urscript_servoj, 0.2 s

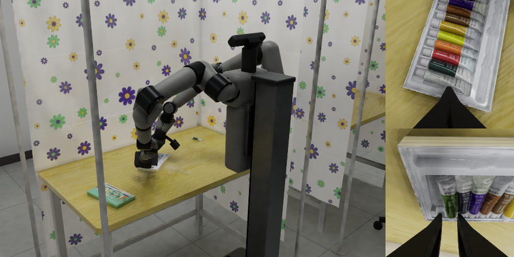R joints -67 -22 -111 -37 -60 -28 -15, 458 156 30, 28 21 -93, -59 81 0, 17. L joints -29 80 -71 -110 46 1 -4, 346 260 25, 51 -40 -76, -62 -78 -2, 0. Camera -1088 1146 823, 73 -59 -34, -63 -78 0
servoj([-1.1706, -0.3779, -1.9426, -0.6492, -1.0441, -0.4881, -0.2550]) # right
rq_move(208) # right
servoj([-0.5100, 1.3982, -1.2313, -1.9162, 0.8072, 0.0147, -0.0615]) # left
rq_move(255) # left

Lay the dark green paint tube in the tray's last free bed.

servoj([-1.2315, -0.3462, -1.9389, -0.7166, -1.0027, -0.4833, -0.2704]) # right
rq_move(206) # right
servoj([-0.5061, 1.3986, -1.2355, -1.9153, 0.8096, 0.0198, -0.0650]) # left
